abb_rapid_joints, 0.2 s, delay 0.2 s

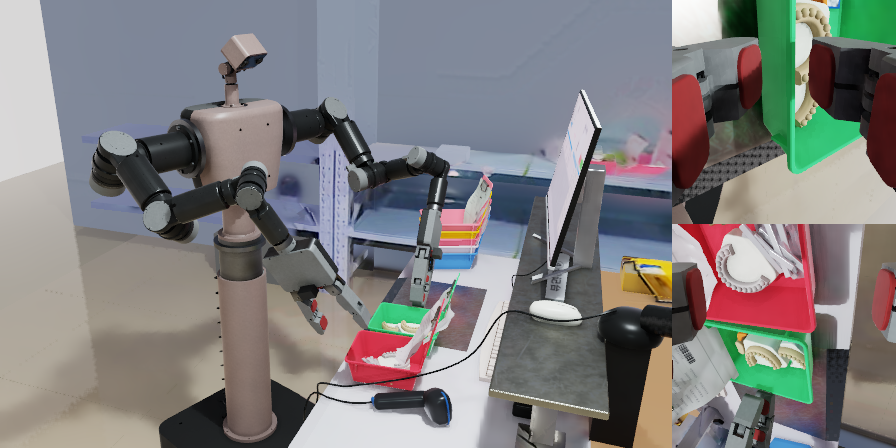R joints -34 89 -130 66 49 -81 -69, 573 -149 138, 23 48 -85, -91 -21 -36, 106. L joints -133 -95 104 -66 -36 83 -42, 572 164 79, 25 -59 -77, 27 -72 64, 36. Torso joints 86. Base. Head 16 48. Camera 1482 -1174 900, -63 69 -34, 74 67 0
T_ROB_R: MoveAbsJ [-34.1,89.0,-130.1,66.0,48.8,-81.3,-69.4], vmax, fine, tool0;
T_ROB_R: g_MoveTo 106.0;
T_ROB_L: MoveAbsJ [-133.4,-95.2,103.7,-66.5,-36.4,83.5,-41.9], vmax, fine, tool0;
T_ROB_L: g_MoveTo 35.6;
Set_torso [86.2];
Set_base [0.0,0.0,0.0];
Set_head [15.9,47.9];

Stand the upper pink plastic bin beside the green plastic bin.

T_ROB_L: MoveAbsJ [-131.9,-88.3,98.2,-85.6,-38.5,102.0,-49.3], vmax, fine, tool0;
T_ROB_L: g_MoveTo 33.3;
Set_head [15.9,47.8];
